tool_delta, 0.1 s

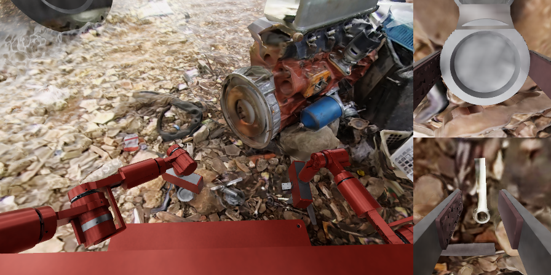R 346 844 330, 0 100 -1, 12 1 99, 35. L -103 822 343, 3 100 -4, 91 -4 -41, 76. Base. Camera 883, -1 78 62, 100 2 0

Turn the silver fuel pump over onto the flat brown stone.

R500500500500500500499 L501499502500500500460 B500500500
